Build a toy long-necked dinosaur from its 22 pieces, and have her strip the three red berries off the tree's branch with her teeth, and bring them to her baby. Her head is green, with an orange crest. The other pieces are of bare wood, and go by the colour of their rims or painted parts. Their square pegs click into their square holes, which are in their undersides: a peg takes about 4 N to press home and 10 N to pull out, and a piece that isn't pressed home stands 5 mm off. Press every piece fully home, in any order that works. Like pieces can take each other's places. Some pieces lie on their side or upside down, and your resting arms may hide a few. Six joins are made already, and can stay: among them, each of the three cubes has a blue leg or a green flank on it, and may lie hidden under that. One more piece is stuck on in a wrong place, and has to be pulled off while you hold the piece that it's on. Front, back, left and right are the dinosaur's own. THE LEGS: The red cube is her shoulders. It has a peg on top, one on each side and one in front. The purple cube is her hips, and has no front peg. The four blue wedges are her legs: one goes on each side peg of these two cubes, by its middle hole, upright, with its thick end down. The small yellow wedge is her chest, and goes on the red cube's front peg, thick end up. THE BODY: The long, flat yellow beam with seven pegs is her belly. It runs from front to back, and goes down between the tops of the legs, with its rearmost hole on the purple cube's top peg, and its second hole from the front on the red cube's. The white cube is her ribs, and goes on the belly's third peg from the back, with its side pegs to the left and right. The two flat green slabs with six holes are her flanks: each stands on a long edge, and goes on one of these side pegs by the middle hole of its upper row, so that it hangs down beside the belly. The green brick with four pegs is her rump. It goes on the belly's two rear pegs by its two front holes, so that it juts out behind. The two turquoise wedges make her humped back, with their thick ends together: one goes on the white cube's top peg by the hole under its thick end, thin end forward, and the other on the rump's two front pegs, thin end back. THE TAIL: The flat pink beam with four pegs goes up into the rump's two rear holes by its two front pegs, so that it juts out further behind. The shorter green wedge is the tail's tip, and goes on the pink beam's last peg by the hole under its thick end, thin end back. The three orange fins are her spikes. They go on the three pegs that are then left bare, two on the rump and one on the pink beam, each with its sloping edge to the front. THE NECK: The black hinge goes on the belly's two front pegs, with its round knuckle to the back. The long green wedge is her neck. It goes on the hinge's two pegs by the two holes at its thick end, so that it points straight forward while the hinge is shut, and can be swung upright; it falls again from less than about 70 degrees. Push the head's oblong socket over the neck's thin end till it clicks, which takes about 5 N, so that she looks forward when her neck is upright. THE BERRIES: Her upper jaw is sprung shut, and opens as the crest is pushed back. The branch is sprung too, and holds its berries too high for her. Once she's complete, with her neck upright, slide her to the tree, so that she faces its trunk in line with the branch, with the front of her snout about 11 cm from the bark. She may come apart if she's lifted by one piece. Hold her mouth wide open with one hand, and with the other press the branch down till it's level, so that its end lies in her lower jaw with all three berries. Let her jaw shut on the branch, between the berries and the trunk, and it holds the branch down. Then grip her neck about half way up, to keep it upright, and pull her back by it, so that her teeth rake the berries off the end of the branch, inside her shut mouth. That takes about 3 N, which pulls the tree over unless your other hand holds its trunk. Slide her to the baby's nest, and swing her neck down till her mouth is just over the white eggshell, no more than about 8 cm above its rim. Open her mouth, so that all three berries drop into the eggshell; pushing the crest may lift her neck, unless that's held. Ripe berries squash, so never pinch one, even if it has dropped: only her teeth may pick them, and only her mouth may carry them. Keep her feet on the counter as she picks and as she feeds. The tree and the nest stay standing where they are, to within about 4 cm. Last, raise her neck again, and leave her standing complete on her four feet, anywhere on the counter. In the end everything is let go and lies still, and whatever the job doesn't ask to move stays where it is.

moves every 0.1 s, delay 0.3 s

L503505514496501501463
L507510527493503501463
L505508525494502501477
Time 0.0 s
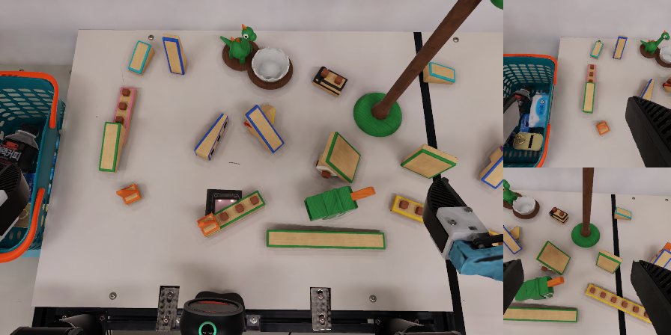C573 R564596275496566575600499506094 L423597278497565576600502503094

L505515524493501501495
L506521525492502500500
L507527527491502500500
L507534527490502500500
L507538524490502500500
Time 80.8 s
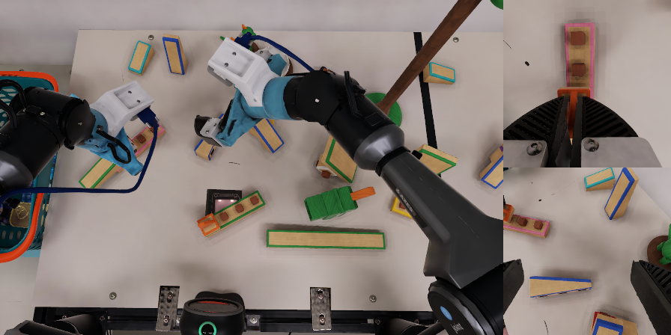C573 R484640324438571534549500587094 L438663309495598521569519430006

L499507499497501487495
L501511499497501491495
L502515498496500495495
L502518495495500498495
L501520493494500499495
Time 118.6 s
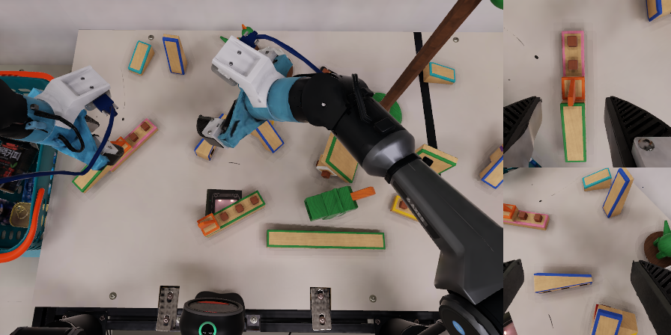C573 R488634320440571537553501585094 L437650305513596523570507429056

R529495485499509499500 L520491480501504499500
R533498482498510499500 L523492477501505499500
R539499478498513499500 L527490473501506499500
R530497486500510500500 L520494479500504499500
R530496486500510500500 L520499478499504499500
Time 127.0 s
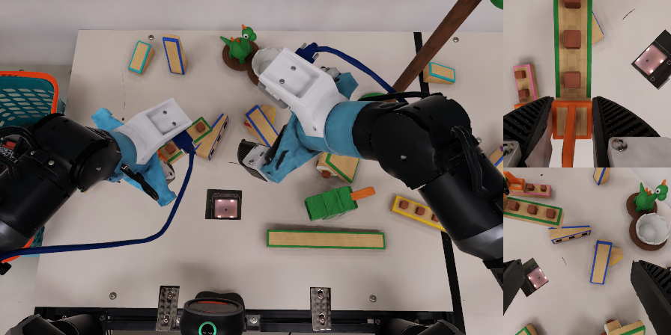C573 R503621304451580535557498582094 L457649299500596529564522426031

R467520499496484496500 L477512534508494503490
R468520499496485496500 L480514530507495502490
R477515498497490497500 L485510520505496501490
R480513498498492498500 L491503511503497501490
R481512498498493499500 L496498506503498500490
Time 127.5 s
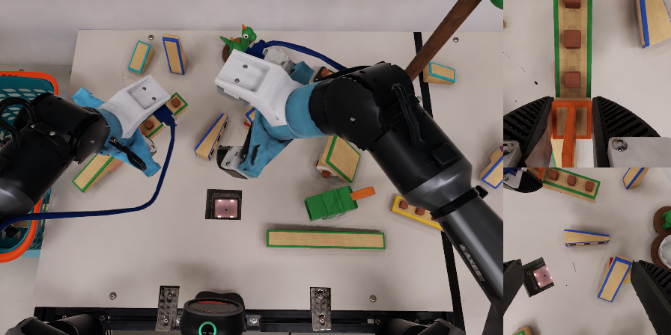C573 R493627305451584522539499592094 L446655311493593535568530433031

R481512499498492499500 L498496504
R483512499498493499500 L498496504
R485511498498494499500 L498496503
R486509498498495499500 L498495503
R487508497498495499500 L498495503
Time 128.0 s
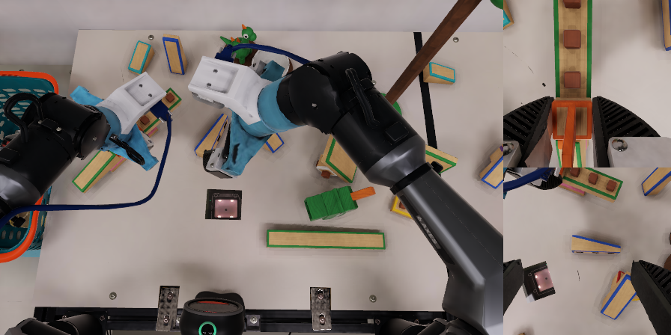C573 R487631306451586516531500595094 L445657313492593536569532435031

R488508497498495499500 L498495503
R488508497498495499500 L498495503
R490508497498496500500 L498495503
R492506497498497500500 L499495503
R494504497 L499496503
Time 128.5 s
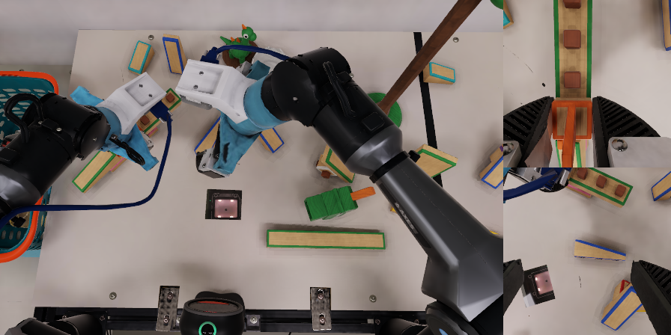C573 R483633306452587513527500596094 L445657313492593536569532435031

R494503497 L499496502
R494503497 L499496502
R495503497 L500496502
R496503497 L500496502
R496502497 L500496502
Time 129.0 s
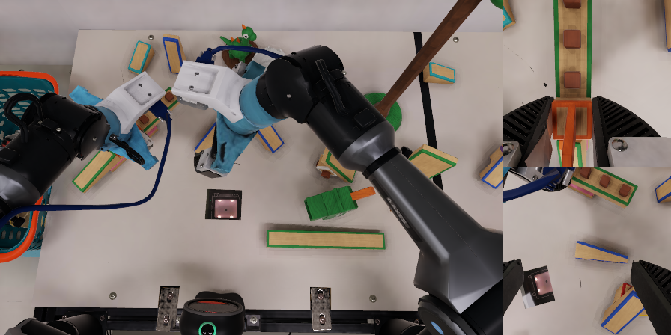C573 R482634306452587512526501597094 L444657314491593537569532435031

R496502498 L500496502
R497502498 L500496502
R497502498 L500497502
R497502498 L500497501
R497502498 L500497501
R497502498 L500498501
R497502498 L500498501
R498501498
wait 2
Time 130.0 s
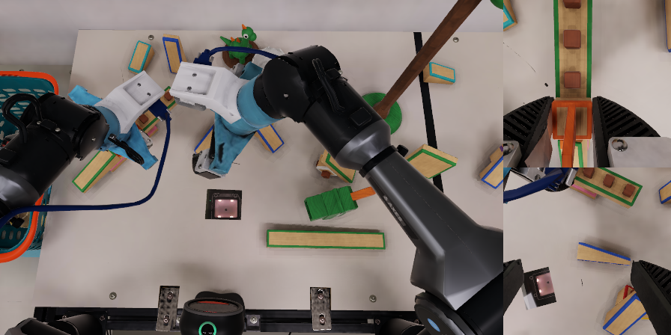C573 R482635306452587511525502597094 L444656314491592537569532436031

L500498501
hold
L500500501
L500502501
L500504501
L500505501
L499507500
L499509499
L498511498
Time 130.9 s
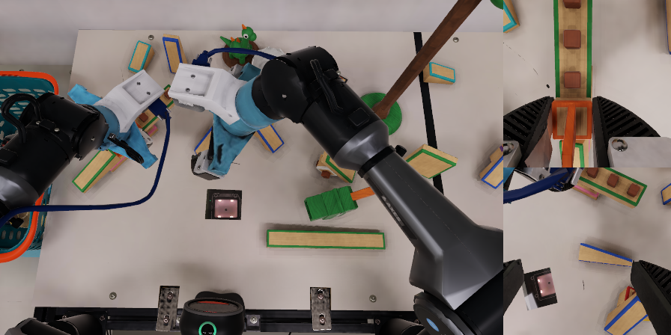C573 R481635306452587510524502597094 L444656315492592539570533436031

L498512497
L498513497
L499514497
L499513498
L499513497
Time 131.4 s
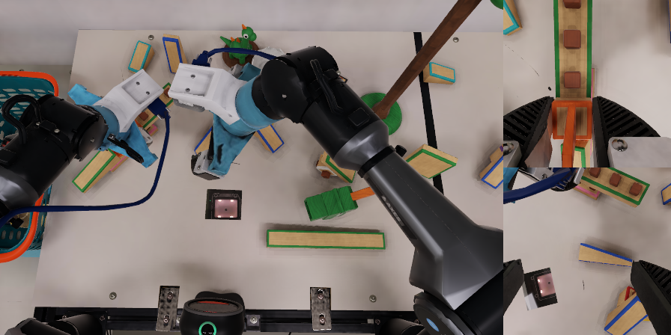C573 R481635306452587510524502597094 L444657315492591540570534437031

L498513497
L498513497
L498513497
L499512497
L498511496
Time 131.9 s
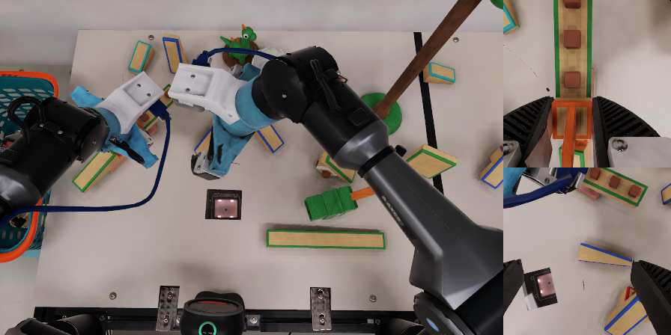C573 R481635306452587510524502597094 L444659316492591540570534437031

L498510496
L497510495
L497510495
L498509495
L498508495
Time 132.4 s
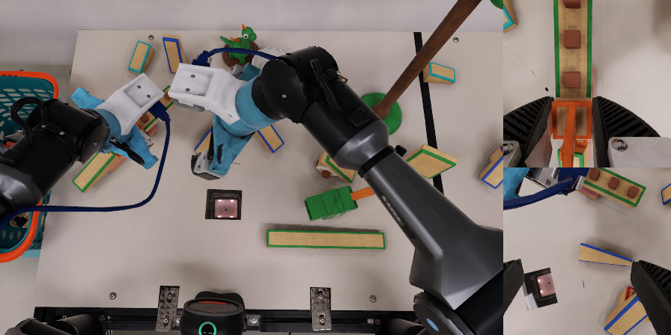C573 R481635306452587510524502597094 L443660315492591540570534437031

L498508495
L498507495
L498507495
L498507496
L498508496
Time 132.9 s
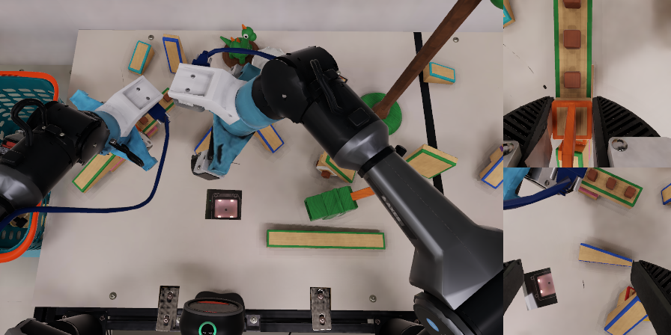C573 R481635306452587510524502597094 L443661315492592539570533437031

L499508497
L499508497
L499508497
L499508496
L499508496
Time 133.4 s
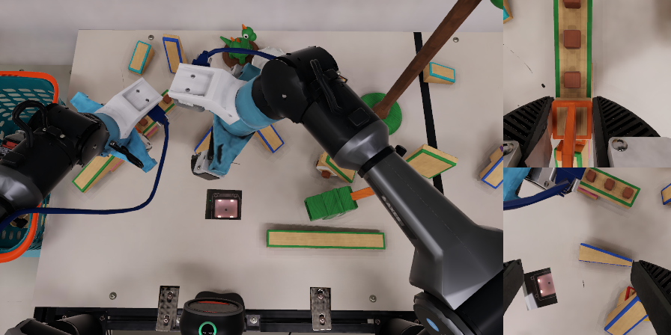C573 R481635306452587510524502597094 L442662315492592539570533437031

L499507496
L499506496
L499506497
L498507497
L497507498
L497506498
L497506498
L498507498
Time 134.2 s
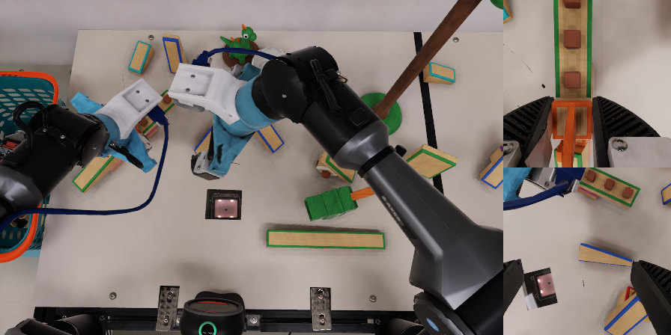C573 R481635306452587510524502597094 L442662315492592539570533437031

L498507499
L498506499
L498506499
L498507499
L498507499
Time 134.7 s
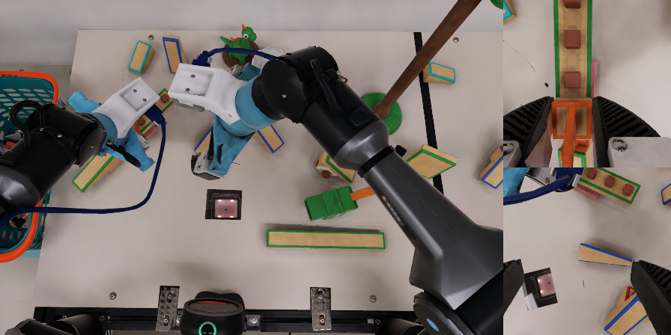C573 R481635306452587510524502597094 L441662315491591540570534437031

L498506499
L499506499
L500506499
L501506499
L501506498
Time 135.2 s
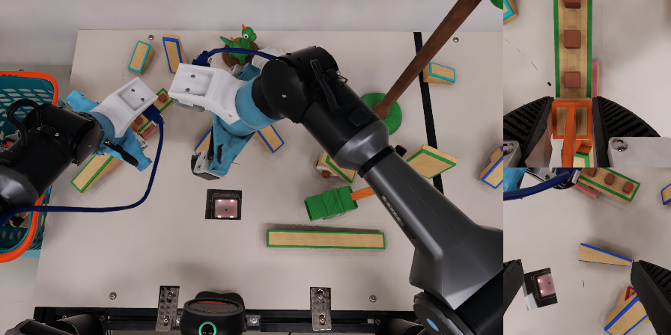C573 R481635306452587510524502597094 L440662316491591540569534436031

L501506498
L501507498
L501507498
L501506498
L501506498
L501507498
L501507498
L501507498
L501506498
L501506498
L501506498
L501501499
L500496500
L505496496
L510498491
L510500490
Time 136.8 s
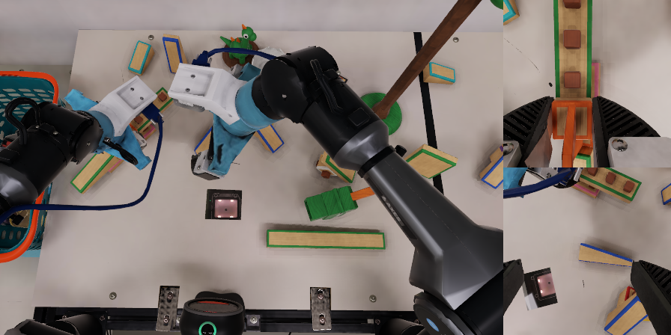C573 R481635306452587510524502597094 L440661316492591540569534436031

L506500492
L501500494
L499499495
L499500495
L499500495
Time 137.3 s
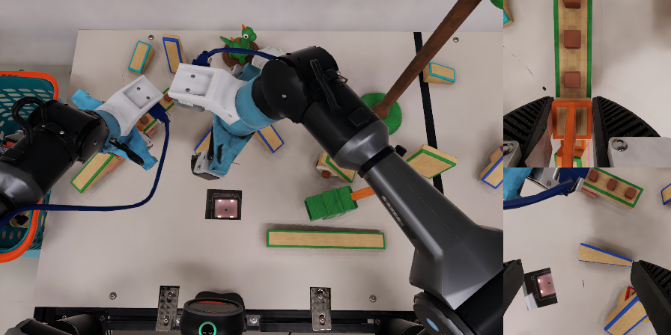C573 R481635306452587510524502597094 L443661315493592539570533436031

L499501495
L498501494
L498502494
L497502494
L497502494
L497502495
L497502495
L497501496
L497501497
L498501498
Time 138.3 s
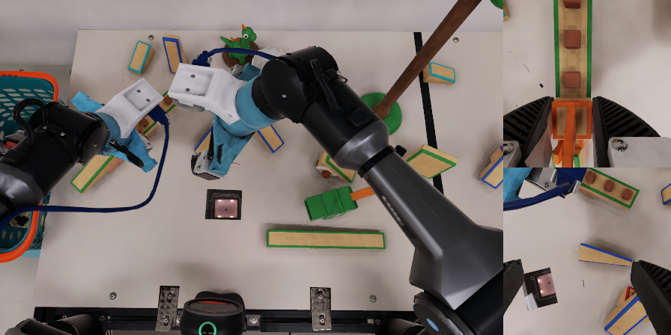C573 R481635306452587510524502597094 L442662314492592538570532436031

L498501498
L498502498
L498502498
L498502498
L498502498
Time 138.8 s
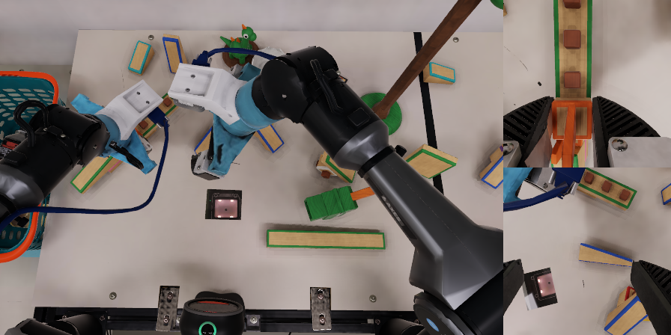C573 R481635306452587510524502597094 L442663314492592537570532436031

L498502498
L498502498
L498502498
L498502498
L498502498
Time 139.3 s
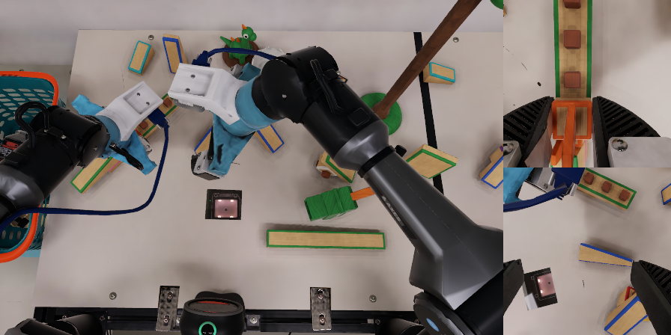C573 R481635306452587510524502597094 L442663314492592538570532436031

L497502499
L497502499
L497501500
L496501500
L496501500
L497501500
L498501500
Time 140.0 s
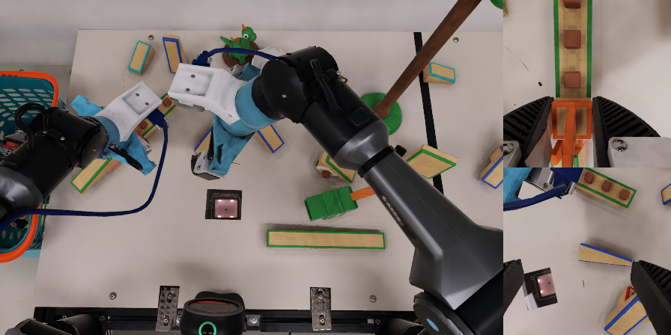C573 R481635306452587510524502597094 L441663314492592539570533436031

L498501501
L498501501
L498501501
L499501501
hold
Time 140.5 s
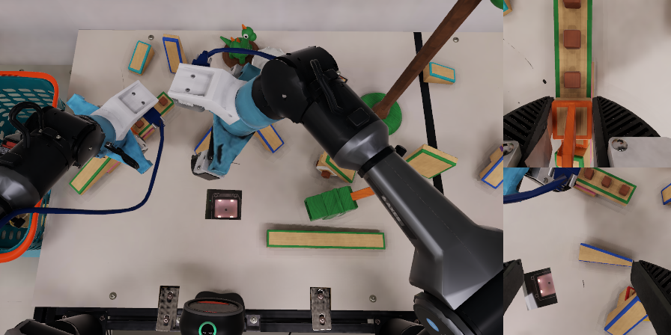C573 R481635306452587510524502597094 L440663314491592539569533436031

hold
hold
hold
hold
hold
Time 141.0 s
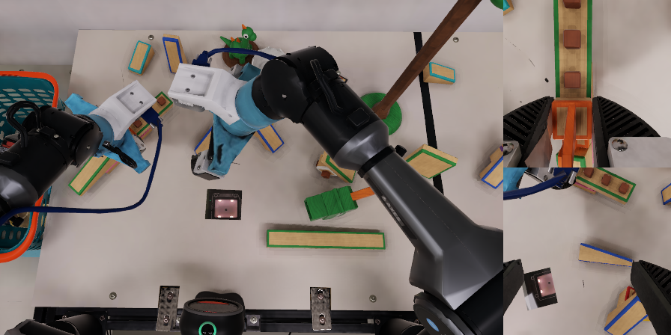C573 R481635306452587510524502597094 L439663315491592539569534436031

hold
hold
hold
hold
L499501500498497498490
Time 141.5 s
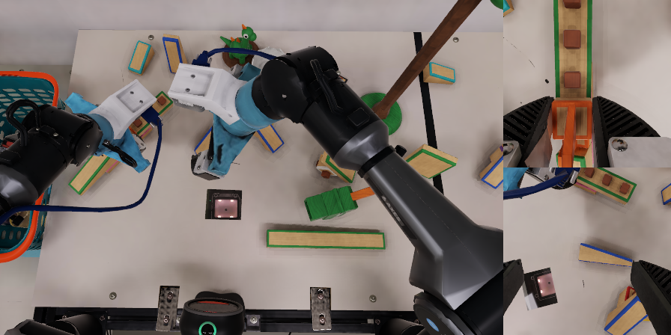C573 R481635306452587510524502597094 L439663315492592538569533436031

L498501501496495496490
L498501501495496494490
L498502500494498494490
L498502500493500493490
L498502499492500493490
L499503499492500492490
L499503499493500492490
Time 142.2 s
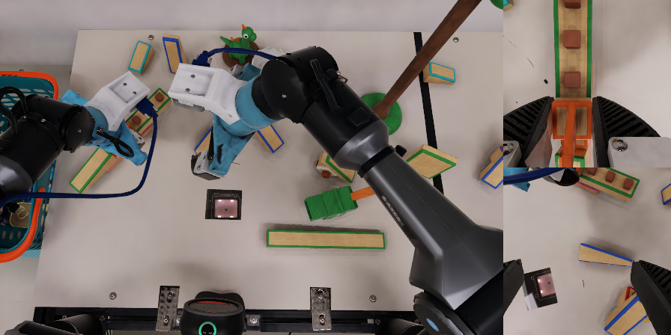C573 R481635306452587510524502597094 L439663316497594533575524438031

L499503499493501493490
L499502499493501493490
L499502498494501494490
L499502498494501494490
L500508496495500497490
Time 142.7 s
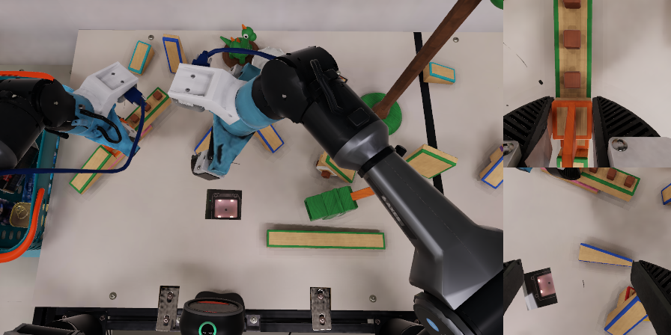C573 R481635306452587510524502597094 L438664316507597524577510436031

L500514493495500499490
L500521489494501500490
L500527485491501500490
L500532480489501500490
L500536476487501501490
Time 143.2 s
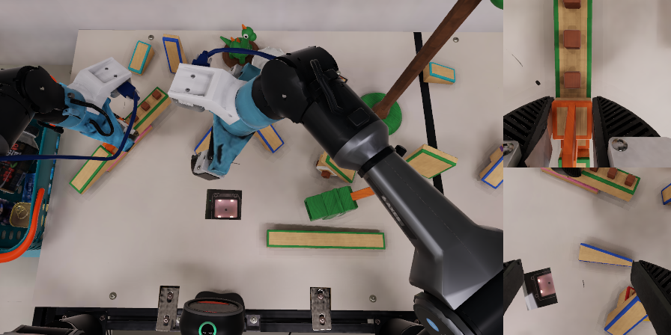C573 R481635306452587510524502597094 L438664317512597520577504436031

L499537473486501501490
L499540470485501501490
L499539471485501501490
L499537472485501501490
L499536472486501502490
L499536472486501501490
L499536472486501501490
L499536473486501502490
L500520484492501501490
L500505495499500500490
L500502496499500500490
L500495498500500500490
L500496497
L500498497
L500498497
L500498497
L500498497
L500498497
L500498497
L500498497
L500498498
L500498499
L500498499
L500498499
L500498499
L500498499
L500498499
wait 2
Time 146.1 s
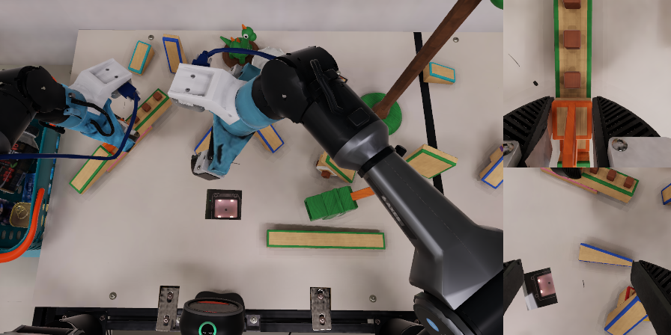C573 R481635306452587510524502597094 L438665316513597519577502436031

hold
hold
L500499501501500501521
L500499501501500500521
L500500501500500500517
hold
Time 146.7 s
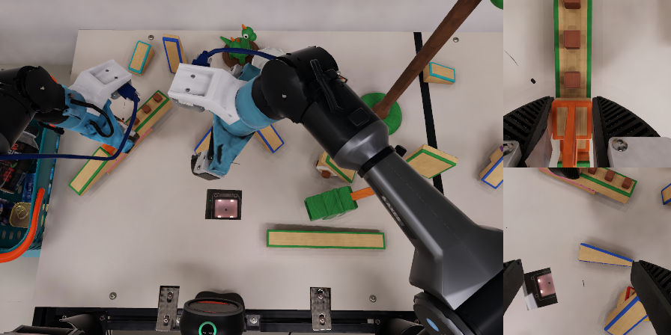C573 R481635306452587510524502597094 L438664316513597519576502436041

L501502500
L501502500
L500503500
L499495499
L498487497
L496477495
L493470493
L494479495
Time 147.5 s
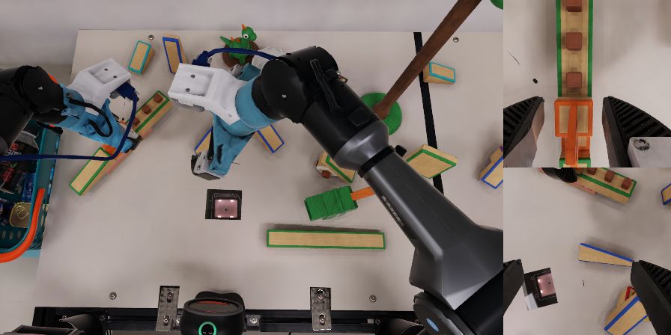C573 R481635306452587510524502597094 L438662316513597519576503435050

L496491497
L497500499
L498502500
L498502500
L498502500
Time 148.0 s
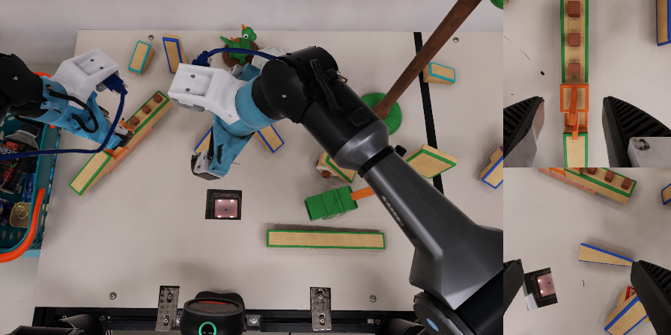C573 R481635306452587510524502597094 L437654314513597519576503435050

L498502500
L498502500
L498502500
L498502500
L498502500
L498502500
L499502501
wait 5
L500502500
hold
hold
hold
hold
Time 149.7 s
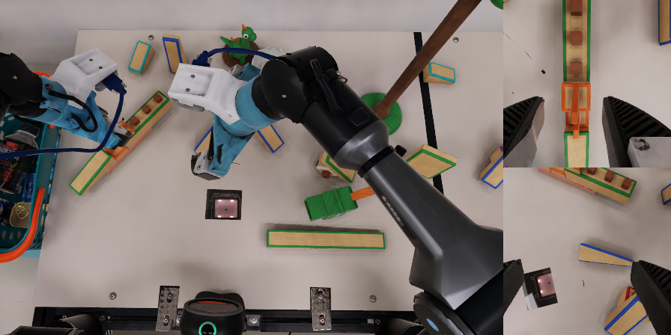C573 R481635306452587510524502597094 L437655314513597519576502436050

R503490509505503502463
R505481517509507505463
R508470525515510507477
R511462531520512508500
R513457532523512508500
R515456531524512508500
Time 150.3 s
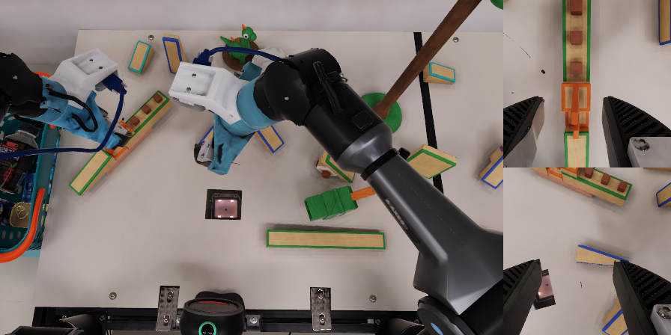C573 R482630309449584520529495596058 L437655314513597519576502436050

R515453527524511508500
R514451524525510508500
R513448519525508509500
R513445516525507510500
R512443510525505510500
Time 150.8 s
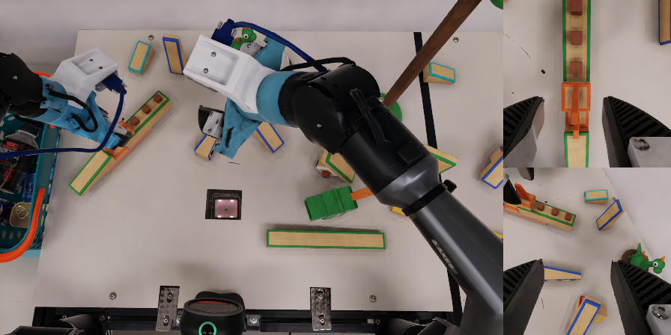C573 R487616318447570548542472587058 L437655314513597519576502436050

R511441506525504511500
R511439500525503511500
R511438496525502511500
R512435493525502512500
R514433491525502513500
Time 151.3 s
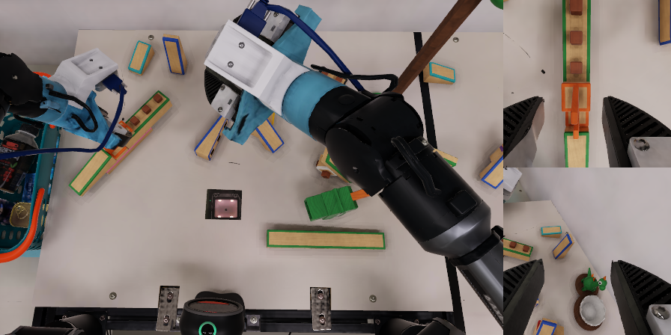C573 R491597321443544570551453571058 L437655314513597519576502436050

R519430490523503515500
R524428489521503516500
R531428490518504517500
R537430491516505518500
R544434491514506519500
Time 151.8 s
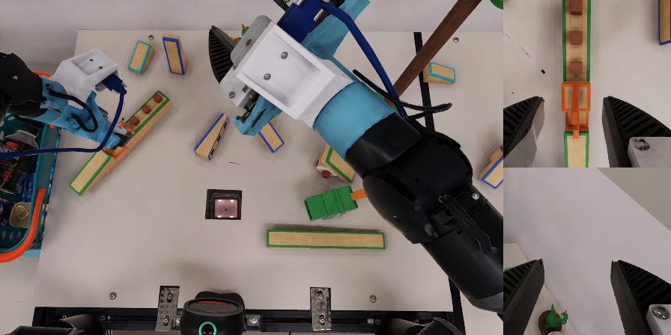C573 R497573317441511580562443554058 L437655314513597519576502436050

R549436490512507520500
R554441489511508520500
R558445487510508519500
R555457488507508517500
R551469489505508515500
